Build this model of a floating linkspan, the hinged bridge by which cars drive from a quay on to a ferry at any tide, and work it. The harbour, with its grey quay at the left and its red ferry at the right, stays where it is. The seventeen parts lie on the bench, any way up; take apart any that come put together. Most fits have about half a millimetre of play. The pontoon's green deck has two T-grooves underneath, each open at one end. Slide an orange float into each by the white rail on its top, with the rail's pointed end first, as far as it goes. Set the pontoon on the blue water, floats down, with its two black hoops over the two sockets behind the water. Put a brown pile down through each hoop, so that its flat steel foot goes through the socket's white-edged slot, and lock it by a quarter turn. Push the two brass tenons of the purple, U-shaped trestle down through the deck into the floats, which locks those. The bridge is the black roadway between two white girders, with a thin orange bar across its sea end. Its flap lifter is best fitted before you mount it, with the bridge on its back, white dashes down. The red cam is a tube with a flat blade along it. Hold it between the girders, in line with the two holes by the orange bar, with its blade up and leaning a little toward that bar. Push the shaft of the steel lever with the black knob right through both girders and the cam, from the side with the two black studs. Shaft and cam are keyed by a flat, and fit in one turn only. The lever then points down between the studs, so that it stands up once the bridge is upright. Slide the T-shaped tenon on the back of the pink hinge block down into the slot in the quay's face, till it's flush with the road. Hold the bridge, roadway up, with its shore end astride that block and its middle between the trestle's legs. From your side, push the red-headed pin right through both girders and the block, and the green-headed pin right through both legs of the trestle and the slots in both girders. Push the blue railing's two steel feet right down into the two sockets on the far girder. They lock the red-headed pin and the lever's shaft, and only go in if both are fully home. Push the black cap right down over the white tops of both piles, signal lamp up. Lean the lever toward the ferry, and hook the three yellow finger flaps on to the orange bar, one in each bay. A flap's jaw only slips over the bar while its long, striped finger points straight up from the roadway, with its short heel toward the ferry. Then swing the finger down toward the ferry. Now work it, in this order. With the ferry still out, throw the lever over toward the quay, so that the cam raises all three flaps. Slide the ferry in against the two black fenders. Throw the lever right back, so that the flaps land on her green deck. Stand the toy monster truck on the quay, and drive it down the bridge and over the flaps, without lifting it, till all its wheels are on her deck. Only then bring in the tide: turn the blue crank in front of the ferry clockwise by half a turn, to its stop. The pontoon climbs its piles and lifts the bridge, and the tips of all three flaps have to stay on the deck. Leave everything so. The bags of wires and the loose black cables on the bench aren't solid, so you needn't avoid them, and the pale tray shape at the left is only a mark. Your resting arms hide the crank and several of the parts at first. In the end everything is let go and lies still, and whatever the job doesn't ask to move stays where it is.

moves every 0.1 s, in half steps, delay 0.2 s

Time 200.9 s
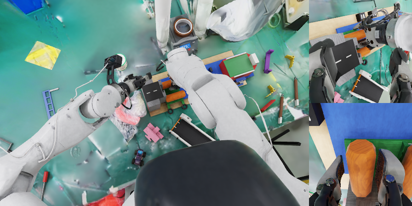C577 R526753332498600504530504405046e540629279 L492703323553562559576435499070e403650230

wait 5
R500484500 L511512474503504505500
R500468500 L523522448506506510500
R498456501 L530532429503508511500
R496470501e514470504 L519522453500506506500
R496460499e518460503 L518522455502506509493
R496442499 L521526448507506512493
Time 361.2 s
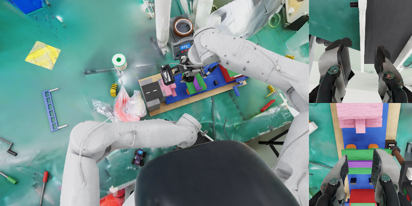C577 R529715325476597492471501596033e606633285 L541749256520597484565500576029e455660257

L502530499
L502522499
L503512497
L501504498
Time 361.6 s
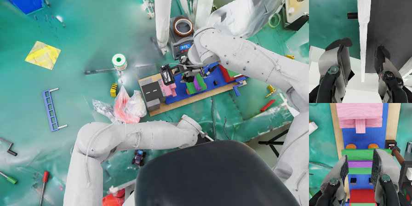C577 R529715325476597492471501596033e606633285 L542755255520597483565500576029e457662256

L500500500500500500471
L502500501500500500471
L502500501500500500484
L500500500500500500494
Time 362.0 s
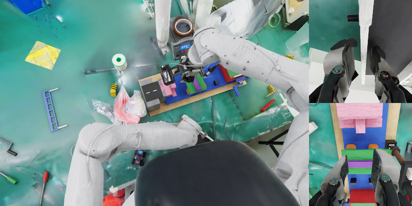C577 R529715325476597492471501596033e606633285 L542756255520597483564500576012e458662256

L500500500500500500494
L500500500500500500494
L500486500
L500470500
L501460502
L503458505
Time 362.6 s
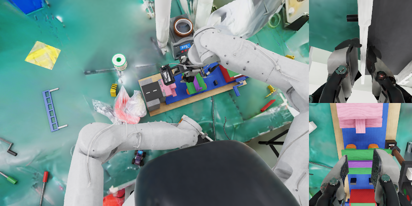C577 R529715325476597492471501596033e606633285 L542754254519597483565501576007e458661256

L503474505
L503490503
hold
Le503490503
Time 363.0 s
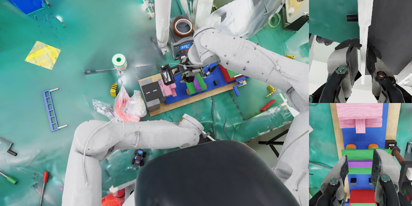C577 R529715325476597492471501596033e606633285 L542749255519597483565500576007e456658257

L473484499500506500494
L447470496500514500494e451470505
L435464497500514500494
L463476500501508498494
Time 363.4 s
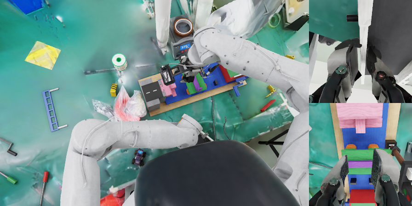C577 R529715325476597492471501596033e606633285 L537746254518597482568501573007e453656258

L463476498501510498494
L448472494500516500494e462450504
L435466497500518500494e455436504
L456480500502512501494
